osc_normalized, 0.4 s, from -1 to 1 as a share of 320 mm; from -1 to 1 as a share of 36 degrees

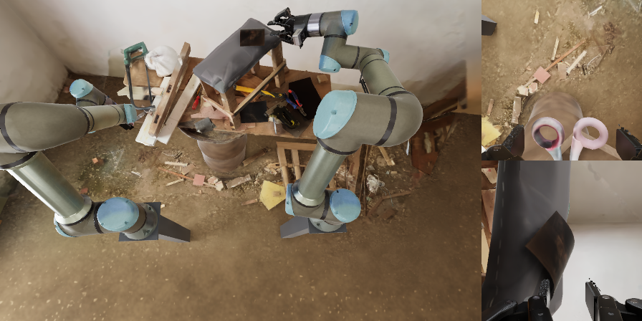R 702 -183 360, 48 75 -45, 24 38 89, 38. L 499 516 6, 11 -17 -98, 85 52 0, 88. Camera -152 -13 1092, 36 -2 -93, -4 -100 1

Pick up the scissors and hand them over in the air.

[0.000, 0.000, 0.000, 0.000, 0.000, 0.000, 0.13, 0.001, -0.001, -0.004, 0.000, 0.000, 0.000, -0.08]
